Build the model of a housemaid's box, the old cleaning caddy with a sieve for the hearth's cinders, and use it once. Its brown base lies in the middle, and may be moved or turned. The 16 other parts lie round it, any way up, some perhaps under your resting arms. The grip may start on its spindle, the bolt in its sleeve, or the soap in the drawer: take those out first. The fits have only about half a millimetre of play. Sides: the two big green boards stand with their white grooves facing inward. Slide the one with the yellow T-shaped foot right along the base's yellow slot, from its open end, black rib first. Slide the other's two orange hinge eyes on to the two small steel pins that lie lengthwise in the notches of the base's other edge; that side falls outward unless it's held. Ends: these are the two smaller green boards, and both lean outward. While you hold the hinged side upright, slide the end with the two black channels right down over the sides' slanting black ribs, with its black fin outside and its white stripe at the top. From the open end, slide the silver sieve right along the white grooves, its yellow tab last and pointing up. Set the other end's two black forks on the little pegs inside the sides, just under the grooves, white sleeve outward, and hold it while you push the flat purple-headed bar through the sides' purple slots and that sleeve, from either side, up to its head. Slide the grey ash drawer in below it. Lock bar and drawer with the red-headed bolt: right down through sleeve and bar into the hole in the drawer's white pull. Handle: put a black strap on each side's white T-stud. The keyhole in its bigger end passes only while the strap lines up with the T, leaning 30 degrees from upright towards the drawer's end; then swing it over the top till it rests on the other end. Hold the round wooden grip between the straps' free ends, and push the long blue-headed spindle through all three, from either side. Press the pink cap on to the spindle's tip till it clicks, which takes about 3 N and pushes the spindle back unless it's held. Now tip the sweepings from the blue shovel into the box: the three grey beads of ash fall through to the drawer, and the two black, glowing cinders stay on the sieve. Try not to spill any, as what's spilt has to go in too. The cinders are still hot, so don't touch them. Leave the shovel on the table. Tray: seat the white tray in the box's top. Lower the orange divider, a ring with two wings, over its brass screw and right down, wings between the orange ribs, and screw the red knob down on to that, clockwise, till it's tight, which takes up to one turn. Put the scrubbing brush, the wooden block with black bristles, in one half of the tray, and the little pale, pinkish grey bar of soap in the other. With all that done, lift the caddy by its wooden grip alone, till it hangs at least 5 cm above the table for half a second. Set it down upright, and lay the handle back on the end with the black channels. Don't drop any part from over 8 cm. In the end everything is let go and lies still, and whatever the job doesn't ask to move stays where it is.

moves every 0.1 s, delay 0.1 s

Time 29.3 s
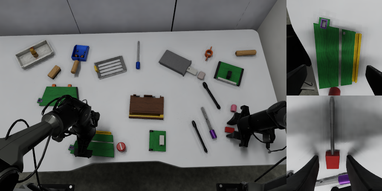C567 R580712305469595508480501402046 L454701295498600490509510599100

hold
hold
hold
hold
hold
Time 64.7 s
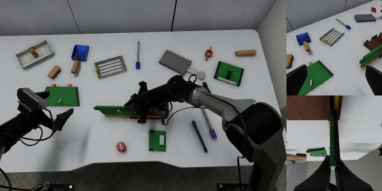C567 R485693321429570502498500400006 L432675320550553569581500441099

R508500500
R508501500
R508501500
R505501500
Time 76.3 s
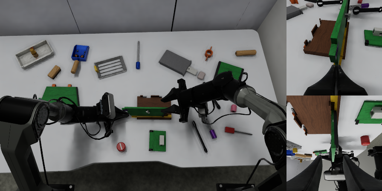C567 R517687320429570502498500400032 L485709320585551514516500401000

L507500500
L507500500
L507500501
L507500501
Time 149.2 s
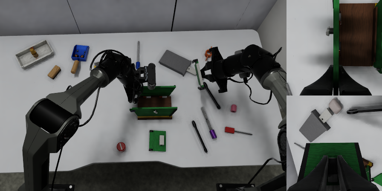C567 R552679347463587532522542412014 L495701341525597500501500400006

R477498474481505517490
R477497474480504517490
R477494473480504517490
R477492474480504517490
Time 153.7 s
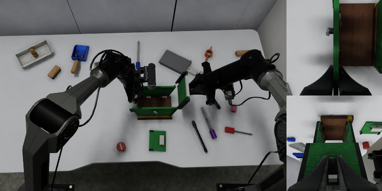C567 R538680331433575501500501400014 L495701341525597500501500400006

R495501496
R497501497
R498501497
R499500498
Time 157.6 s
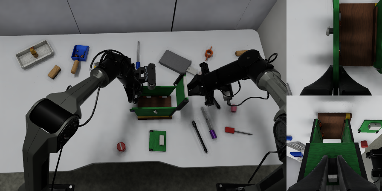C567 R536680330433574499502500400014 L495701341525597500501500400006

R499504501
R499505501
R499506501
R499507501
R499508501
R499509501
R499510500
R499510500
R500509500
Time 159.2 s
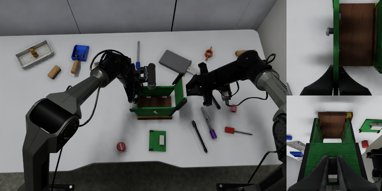C567 R535680330432574499502501400014 L495701341525597500501500400006

R501506500
R501506499
R501506499
R501506499
R501505498
R501505498
R501505498
R501505499
R501505499
R501505498
R503501499
R505496499499501499490
R506497500
R507498502500501498490
R506498501
R506497501
R506497501
R506497501
R505497501
R506497501
R506497501
R506497501
R506497501
R506497501
R505497501
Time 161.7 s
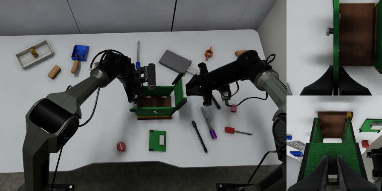C567 R535680331432573499501500400014 L495701341525597500501500400006

R504498501
R502498501
R499496501
R499496501
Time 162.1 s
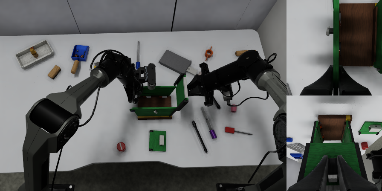C567 R537681330434575499501500400014 L495701341525597500501500400006

R500496501
R499496501
R499496501
R500496501
R499496501
R499496501
R499496500
R499496499
R499496499
R499496499
R499496499
R499496499
R499497499
R499498500
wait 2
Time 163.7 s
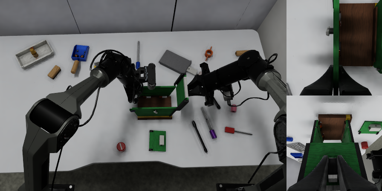C567 R537680330434575500501500400014 L495701341525597500501500400006

hold
hold
hold
hold
R498499500
R498498500
R498499500
R498499500
R498498500
R498498500
R498499500
R498499500
R498498500
R498499500
R498499500
R498498500
R498499500
R498499500
R498498500
R498498500
R498499500
R498499500
R498499500
R498498500
R499498501
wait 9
R499502500
R499504500
R498505499
R498506499
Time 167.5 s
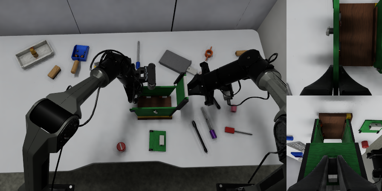C567 R536680331433574500501501400014 L495701341525597500501500400006

R499507500
R499508500
R499509500
R498509499
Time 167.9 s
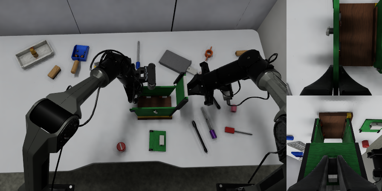C567 R536680331433574500500500400014 L495701341525597500501500400006

R498510499
R498510499
R498509499
R499508499
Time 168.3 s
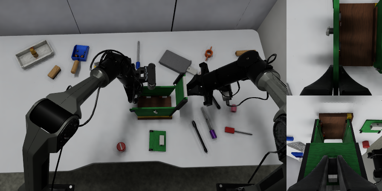C567 R536680331433574500500500400014 L495701341525597500501500400006

R499508499
R499508499
R499508499
R499508499
R499507499
R500507499
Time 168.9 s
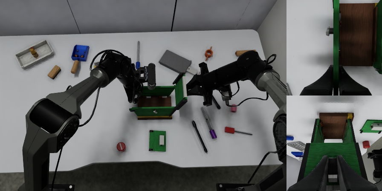C567 R536681331433574501500501400014 L495701341525597500501500400006

R500506498
R500506498
R500506498
R501506498
R501506498
R500506498
R500506498
R501506498
R500506497
R500506498497499499490
R500507499496499499490
R500507499497500498490
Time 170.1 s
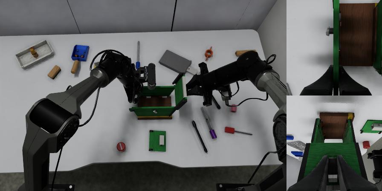C567 R535681331432574501501502400014 L495701341525597500501500400006

R500507499497500498490
R501507499497500498490
R500507499497500498490
R501507499497500498490
R501507499497500498490
R501507499497500498490
R501507499
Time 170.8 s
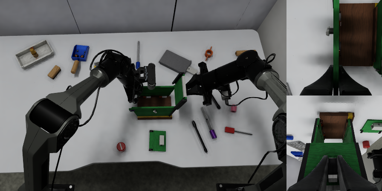C567 R535681331432574500501501400014 L495701341525597500501500400006

R501507498
R501507499
R500507499
R500507499
R500507499
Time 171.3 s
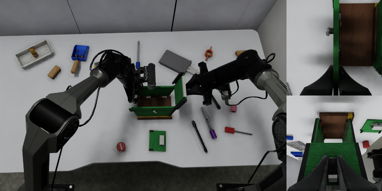C567 R535681331433574500501501400014 L495701341525597500501500400006

R500507498
R500507498
R500507498
R500507498
R502503499
R503499499498501499490
R504498499
R505498499
R505498499
R505498499
R505498499
R505498499
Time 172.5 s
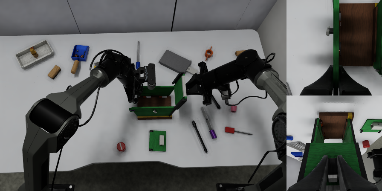C567 R535680331433574500501500400014 L495701341525597500501500400006

R504499498
R503499498
R503499498
R503499498
R503499498
R503499498
R503499498
R503499499
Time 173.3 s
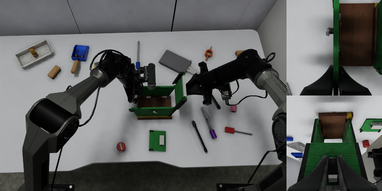C567 R535680331433574499500499400014 L495701341525597500501500400006

R502499499
hold
R499498501
R499498501
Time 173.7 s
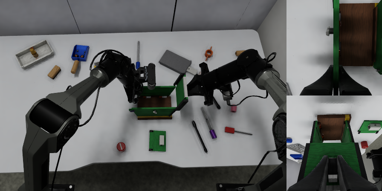C567 R536681330434575498501498400014 L495701341525597500501500400006

R499497500502500501490
R500497499503500501490
R500498499503500501490
R500498500
R499498501
R499498501
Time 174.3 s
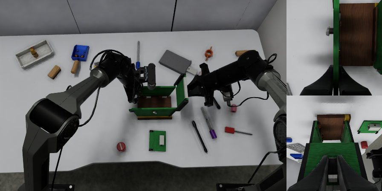C567 R536681330434575499501499400014 L495701341525597500501500400006

R499498501
R499498501
R499498501
R499498501
R499498501
R499498501
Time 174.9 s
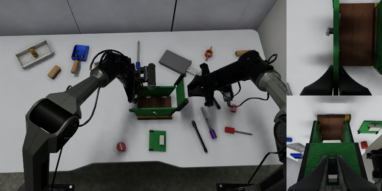C567 R537681330434575499501499400014 L495701341525597500501500400006

R499499501
hold
hold
hold
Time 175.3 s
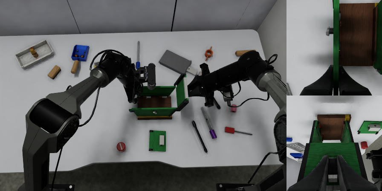C567 R537680330433575499501500400014 L495701341525597500501500400006

hold
hold
hold
R499498501
R499498500501500501490
R499498500
R499498500
R499498501
R500498501
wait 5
R500500501
R499500501498500500490
hold
hold
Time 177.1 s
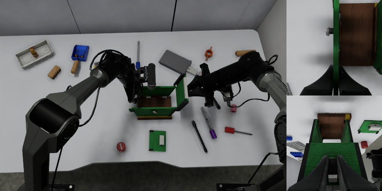C567 R536680330433574500501501400014 L495701341525597500501500400006

hold
hold
R499502499
R500502499
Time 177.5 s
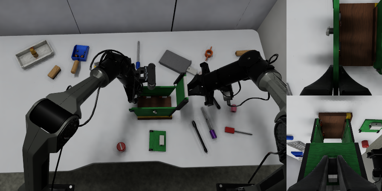C567 R536680330433574500501501400014 L495701341525597500501500400006

R500502499
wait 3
R500502499
R499503500
R499504500
R499504500
R499504500
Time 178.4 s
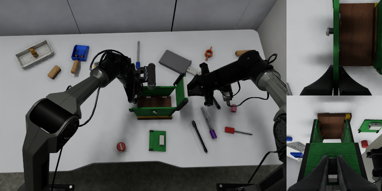C567 R536680330433574499501499400014 L495701341525597500501500400006

R498504500
R498504500
R498505500
R498506500
R498506500
R498505500
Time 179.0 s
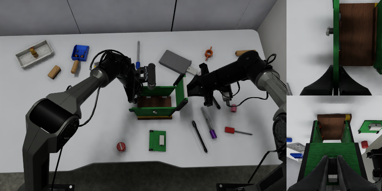C567 R536681330433574499501499400014 L495701341525597500501500400006

R498504500
R498504500
R498504500
R498503500
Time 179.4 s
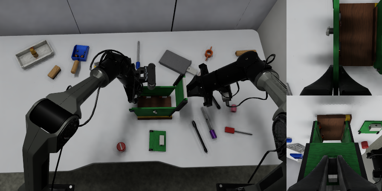C567 R536682330433574499501499400014 L495701341525597500501500400006

hold
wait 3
R499503500
R497506500
R497508500
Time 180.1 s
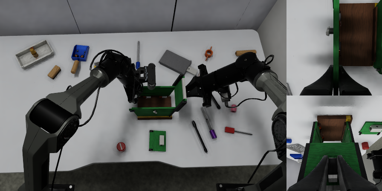C567 R535683330433574499501499400014 L495701341525597500501500400006

R497506500
R497505500
R498505500
R498506500
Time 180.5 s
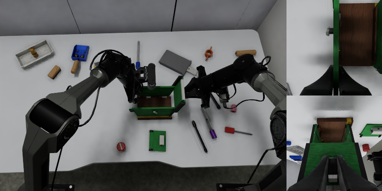C567 R535685330433574499501499400014 L495701341525597500501500400006

R497506500
R498504500
R498501499
R499500499
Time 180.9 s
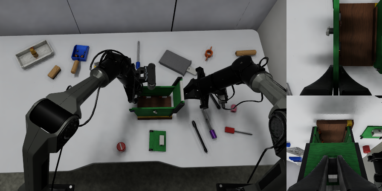C567 R534687330433574499501499400014 L495701341525597500501500400006

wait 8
R498505500
R497511500
R496516500
R495519500
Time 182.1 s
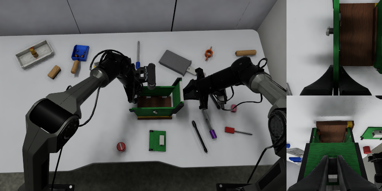C567 R534689330433574499500499400014 L495701341525597500501500400006

R495520500
R495519500
R496514500
R497512500
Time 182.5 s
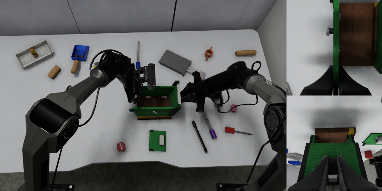C567 R533695330433574499500499400014 L495701341525597500501500400006

R497511500
R497510500
R498510500
R498509500
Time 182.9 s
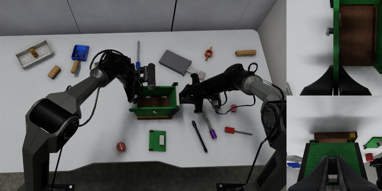C567 R532698330433574499500499400014 L495701341525597500501500400006

R498509500
R498509500
R498507500
R499505500
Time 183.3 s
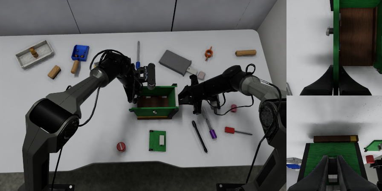C567 R531701330433574499500499400014 L495701341525597500501500400006

R499503500
R499503500
R500503500
R500503500
R500503500
R500503500
R500503500
R499503500
R499502500
R500502500
R500502500
R499502500500499500528
R499502500501499500528
R500502500500500500522
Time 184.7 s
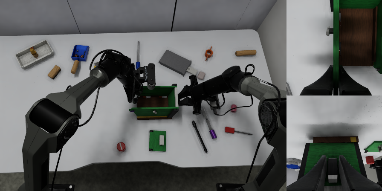C567 R531701330433574499501499400028 L495701341525597500501500400006

hold
R502500501
R502500501
R502500501
R502500501
R502500501
R509493501
R516486501
R519480501
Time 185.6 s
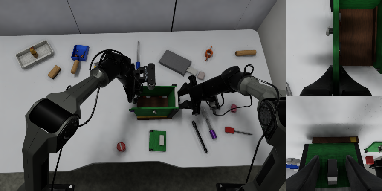C567 R531701330433574499501499400041 L495701341525597500501500400006

R521475501
R515480501
R509487500
R504492500
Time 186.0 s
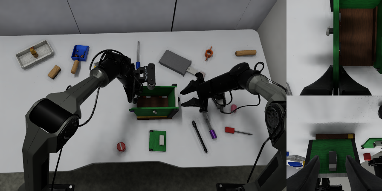C567 R536696330433574499501499400041 L495701341525597500501500400006

R503494500
R503494501
R503494501
R503494500
R503494501
R503494501
R503494501
R503494501
R503494501
R503495500
